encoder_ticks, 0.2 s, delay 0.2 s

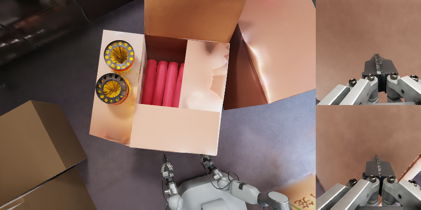R joints -49 76 -56 47 21 28 46, 412 14 394, 90 31 -31, 41 -86 32, 0. L joints 73 -46 10 -89 -59 -30 -19, 463 285 550, 94 -2 -33, 9 -94 32, 0. Camera 723 268 1794, 8 -2 -100, -24 -97 0
1489,2918,1410,2580,2287,2372,2568,0,2873,1526,2167,1033,1371,1701,1831,0

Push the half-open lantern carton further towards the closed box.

1489,2918,1410,2580,2287,2372,2568,0,2828,1437,2169,1196,1347,1694,1940,0
